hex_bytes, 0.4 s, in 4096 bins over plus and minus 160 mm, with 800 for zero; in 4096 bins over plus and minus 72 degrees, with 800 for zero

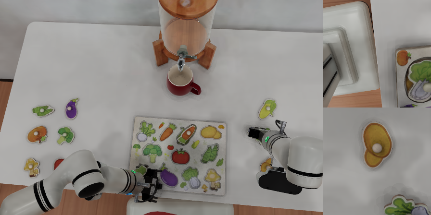R 258 788 153, 8 92 38, -98 1 18, 13. L -54 820 -8, 39 92 -7, 18 0 98, 0. Camera 836, -5 96 28, 100 5 0

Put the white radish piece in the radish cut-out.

89DD8B7C36EF7F9592FFF800800800800800800FFF
